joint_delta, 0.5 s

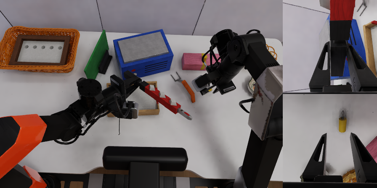R joints 13 123 -113 76 1 -103, 360 -247 73, 3 3 -100, 90 44 4, 33. L joints -43 98 -39 -47 -6 75, 326 24 153, 65 -71 -27, -40 -3 -91, 22. Camera 18 8 744, 41 0 -91, 4 -100 2

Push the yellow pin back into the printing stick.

R492539472502493460501 L500500500500500500478
